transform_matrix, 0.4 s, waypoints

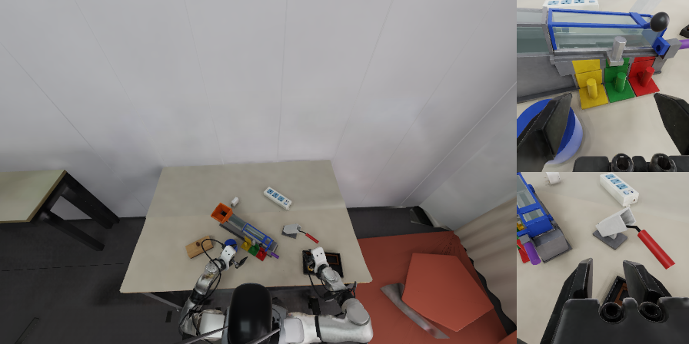R 288 -222 132, 79 39 -48, 44 -90 -1, 28. L 301 87 83, 65 -63 -44, -70 -71 -1, 78. Camera -47 -39 1093, 65 4 -76, 3 -100 -3
right matrix: 0.432 0.440 0.787 0.288 0.202 -0.898 0.391 -0.222 0.879 -0.010 -0.477 0.132; gripper: 0.028
left matrix: 0.303 -0.701 0.646 0.301 -0.313 -0.713 -0.627 0.087 0.900 -0.012 -0.436 0.083; gripper: 0.078

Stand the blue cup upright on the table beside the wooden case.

right matrix: 0.433 0.440 0.787 0.288 0.202 -0.898 0.391 -0.222 0.879 -0.010 -0.477 0.132
left matrix: 0.299 -0.785 0.543 0.315 -0.372 -0.620 -0.691 0.153 0.879 0.005 -0.478 0.082; gripper: 0.082
